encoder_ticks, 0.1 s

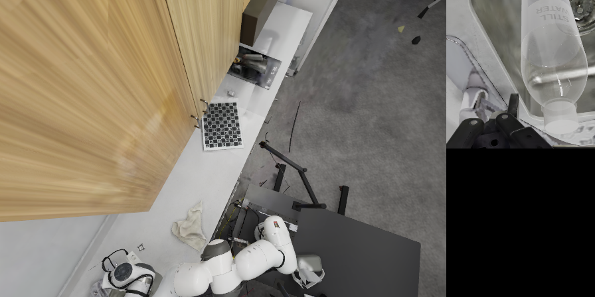R joints 35 48 -2 -75 37 145 -63, 682 503 132, 18 51 -84, -94 34 0, 71. Camera 317 -65 1337, 10 -28 -96, -94 -35 0
2442,2589,2027,1194,2469,3694,1335,71

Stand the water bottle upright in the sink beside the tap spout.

2442,2586,2028,1193,2471,3692,1336,71
